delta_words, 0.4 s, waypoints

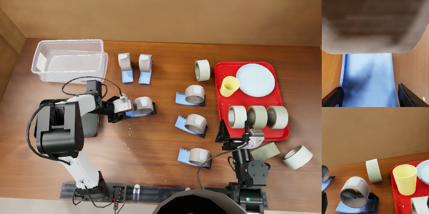R 258 698 233, -4 2 100, 97 22 4, 93. L -154 879 350, 65 74 17, 18 7 -98, 54. Camera 908, 0 92 39, 100 0 0

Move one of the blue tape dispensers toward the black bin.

R right 0 L right 7 down 11 near 16 tipnear 4 tipright 3 open 24
